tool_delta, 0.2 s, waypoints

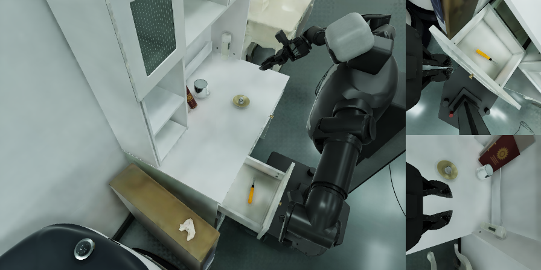R 347 950 1158, -61 73 32, 46 0 89, 37. L 377 1168 343, -6 91 40, 98 -1 18, 0. Camera 1118, 0 82 57, 100 0 0

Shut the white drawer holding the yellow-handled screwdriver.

R500500500500500500501 L494493526501501500500
